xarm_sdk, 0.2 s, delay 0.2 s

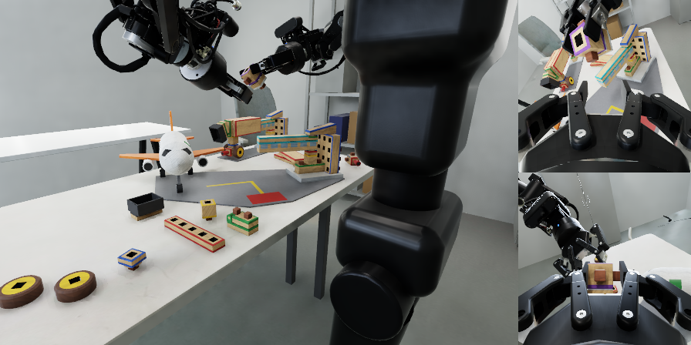R 356 44 324, 17 95 -26, 94 -24 -26, 43. L 339 99 273, 22 -90 -38, -92 -6 -39, 48. Camera -131 587 296, 62 -73 -29, -77 -64 0
right.set_servo_cartesian([355.8, 44.3, 323.8, -135.2, -68.8, 32.7])
right.set_gripper_position(414)
left.set_servo_cartesian([338.6, 99.0, 273.3, -133.9, -56.8, -127.2])
left.set_gripper_position(461)

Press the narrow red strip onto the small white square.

right.set_servo_cartesian([349.1, 48.7, 316.1, -183.8, -74.1, 86.3])
right.set_gripper_position(0)
left.set_servo_cartesian([338.6, 99.4, 273.0, -134.1, -56.8, -127.0])
left.set_gripper_position(457)
